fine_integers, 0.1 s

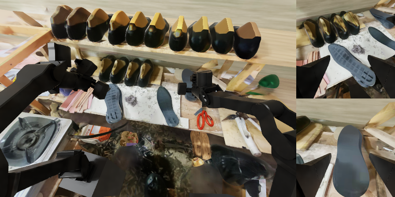R 526 -75 64, 80 19 -57, 23 -97 -1, 86. L 316 339 184, 63 -21 -74, -31 -95 0, 86. Camera 3 36 591, 58 16 -80, 26 -97 -1
52638,-7460,6354,-26742,-3009,-13914,8554,31648,33906,18440,27959,-4423,10687,8578

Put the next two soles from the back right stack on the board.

52923,-7368,5571,-26721,-3012,-13996,8600,31635,33898,18445,27963,-4424,10686,8566
